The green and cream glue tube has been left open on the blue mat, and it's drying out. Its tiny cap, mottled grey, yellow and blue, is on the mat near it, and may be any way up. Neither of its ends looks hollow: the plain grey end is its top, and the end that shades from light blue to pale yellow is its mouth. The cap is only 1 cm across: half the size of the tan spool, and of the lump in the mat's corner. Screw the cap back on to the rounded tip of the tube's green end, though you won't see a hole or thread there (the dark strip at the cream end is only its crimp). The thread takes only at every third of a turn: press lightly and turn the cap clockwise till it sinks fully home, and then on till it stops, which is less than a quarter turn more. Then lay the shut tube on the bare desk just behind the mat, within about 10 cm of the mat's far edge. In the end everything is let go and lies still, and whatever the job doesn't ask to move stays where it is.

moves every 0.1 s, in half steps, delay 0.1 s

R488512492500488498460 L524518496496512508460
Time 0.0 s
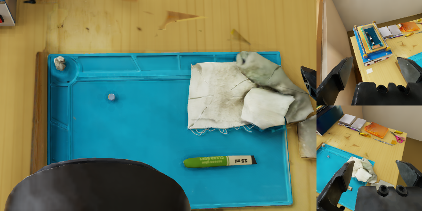C574 R565666312467559573591501541082e573661247 L430650325529559575594498465082e420644261

R478524486498476498460 L548536490490526518460
R470532482498468496465 L568550488488536524461
R468530482500466496484 L572552486488540526480
R466532480500464496494 L572552486488540526492
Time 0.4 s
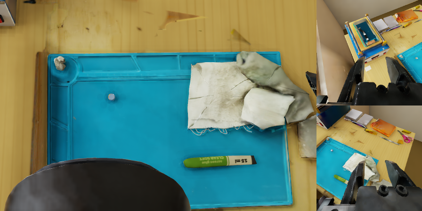C574 R561671309457561566584501554034e572661243 L438657324533567566587506450031e420644261

R468532480500464496500 L572552484486540526500
R468532482500466494500 L572552484486538526500e502482512
R468532480500466494500 L570554484486538526500e504480518
R468534480498466494500 L570556482486538524500
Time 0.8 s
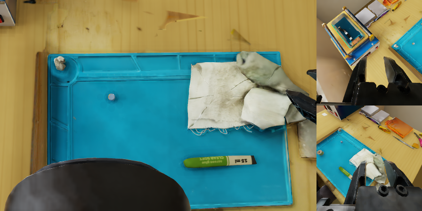C574 R555677306445562556571500570034e571662240 L450665321536577553571514431030e421643265

R470534478498466494500 L572558482486538524500
R470536478498466496500 L568560482484538524500
R470536478498464496500e506488494 L562562482484536528500
R468536478498464496500e510484496 L558562482484534528500
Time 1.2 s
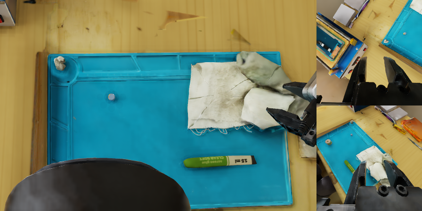C574 R550683302437564543556499583034e571662239 L462674319536585538551517415030e424643272

R466534476498464496500 L560562482484534528500
R464532478500466498500 L558560484486534530500
R466532478500466498500 L558558484486534530500
R470534478500464496500 L556556486488534530500
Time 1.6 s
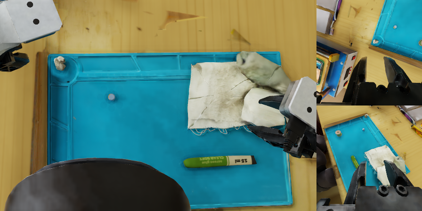C574 R544689298431566529538500592034e572660239 L474683316529593522527515405030e431643283

R470534478498464496500e510488516 L554556488488532528500e562490554
R468534476498464494500e512486518 L554554490488534528500e568488552
R468534476498464496500 L556554486486534528500
R472518486500476502500 L536538490492522518500
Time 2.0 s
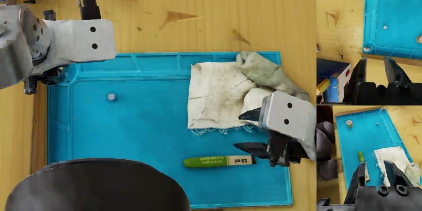C574 R539695294428568513518500598034e573659242 L485692313518598509503509400030e442643292

R482520488500480498500 L528530500496518516500
R482520486500480498500e506492514 L532524502496518514500
R480520486500478498500e508492518 L540526500496522516500
R486512490500486498500 L524516504498514510500
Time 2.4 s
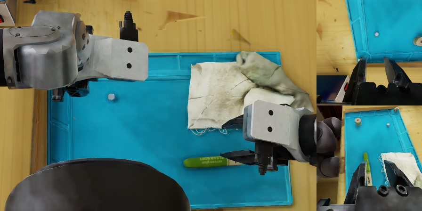C574 R537699292429570503505501600034e573660244 L491698311509600503491504400030e451643296

R484506494500488502500 L518512506500512508500
R488506496500490500500 L520508506500512508500
R490506496500488500500 L524508504502512508500
R492508494500490500500 L520506506502510506500
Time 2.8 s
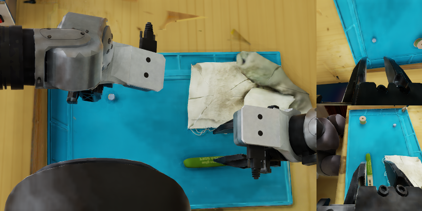C574 R534701291428570499500501600034e574659246 L494701311504600500484500401030e457643298

R492506496502492500500e506490512 L516504506502508504500
R492506498502492500500e508488512 L518502506502510504500
R490504498500492500500 L518504506502510504500
R486502498500492504500 L518504506502510506500
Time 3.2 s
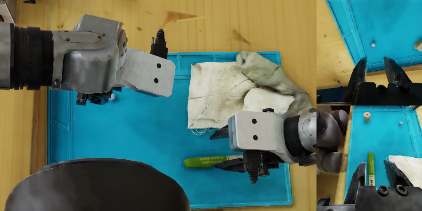C574 R534703289429571495495502600034e574658247 L496703310501600498479498402030e461643298

R492500498 L512500506502506504500
R496498502 L508496508
R498496502 L504492508
R498496504 L506492508
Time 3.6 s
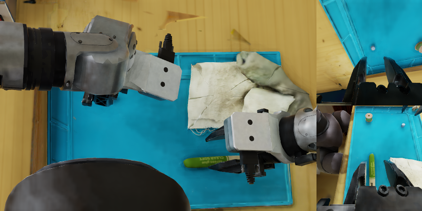C574 R533703289429570494493502600034e574658248 L497704310499600497478497403030e463643298

R496496504 L506492508
R498496504 L506492508
R498496502 L504494506
L504496502
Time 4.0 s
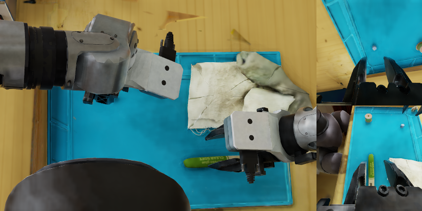C574 R533703289429570494493501600034e574659248 L497703311499600499477498403030e463643298

hold
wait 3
R500504500
R502512498
R502512496
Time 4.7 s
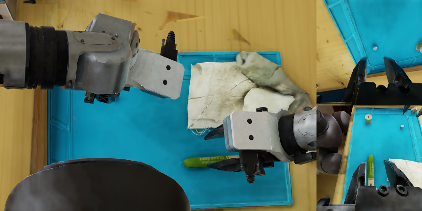C574 R533703290428569494493501600034e574659248 L498703311500600499477499403030e463643298

R502516494
R502520492
R502518492
R504520490
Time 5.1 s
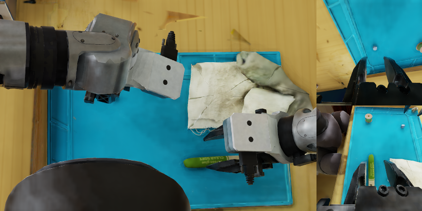C574 R533704289428569494493501600034e574660248 L498703311500600499477499403030e463643298

R504520490
R502518490
R502520490
R502522490e502498498
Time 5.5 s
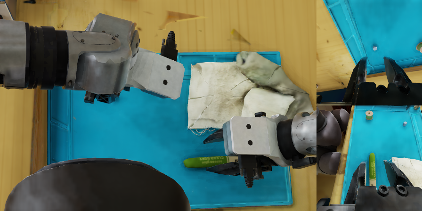C574 R533706289428569494492501600034e573660248 L498703311500600499477499403030e463643298

R502520490e502496500
R502518490
R500518492498500498500
R502514492
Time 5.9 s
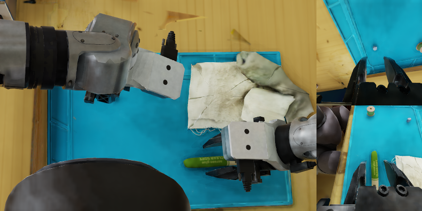C574 R533709288428570494493501600034e573660248 L498703311500600499477499403030e463643298

R502516494
R502516496
R502518494
R500518494
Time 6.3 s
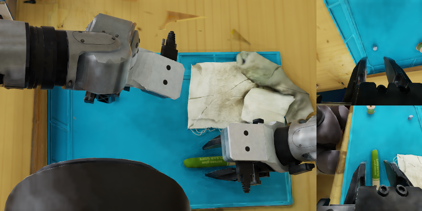C574 R533710288428570494493502600034e573661248 L498703311500600499477499403030e463643298

R500518494
R500518496
R502516496
R502516496
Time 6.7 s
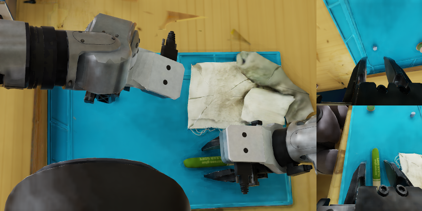C574 R533712288428569494493501600034e572662248 L498703311500600499477499403030e463643298

R502520494
R500500500500500500500
hold
R500498500
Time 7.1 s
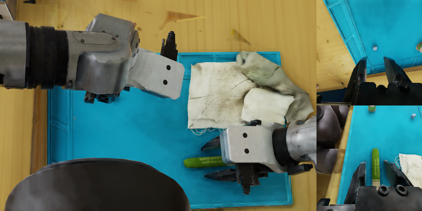C574 R533712288428569493491501600034e572662249 L498703311500600499477499403030e463643298

hold
R502502496500500500467
R502504496500500500467
R502504496500500500481
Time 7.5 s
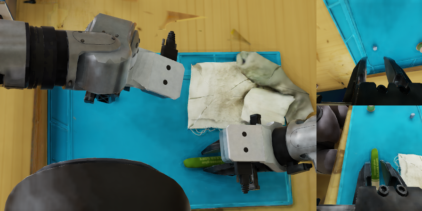C574 R533712288428569494492500600014e572662249 L498703311500600499477499403030e463643298

R502504498498500500488
R502504498498500500488
R502504498498500500488
R500504498
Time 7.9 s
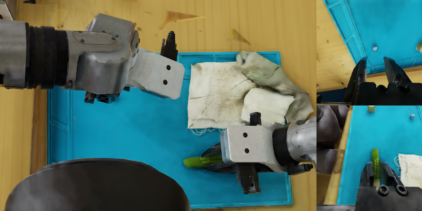C574 R533712288427569494492500600014e572662249 L498703311500600499477499403030e463643298

hold
hold
hold
L500506500
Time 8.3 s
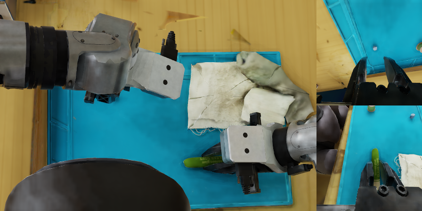C574 R533712288427569494492500600014e572662249 L498703311500600499477499403030e463643298

L500512500
L500514498
L500516498
L500518498
L498516498
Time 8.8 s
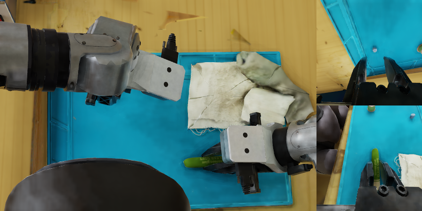C574 R533712288427569494492500600014e572662249 L498705311500600499477499403030e464644298

L498516500
L500518498
L500516498
L500516498
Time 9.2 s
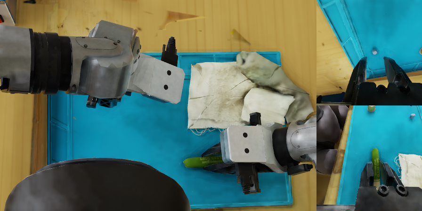C574 R533712288427569494492500600014e572662249 L498707310500600499477499403030e464646298

L498518498
L498516498
L498518498
L500518498
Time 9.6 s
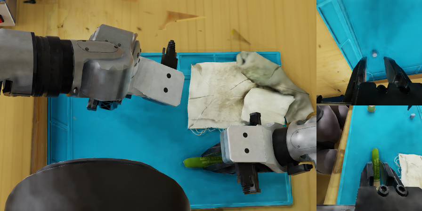C574 R533712288427569494492500600014e572662249 L498709310500600499477499403030e465647297

L500516496
L498514498
L498512498
L498514498
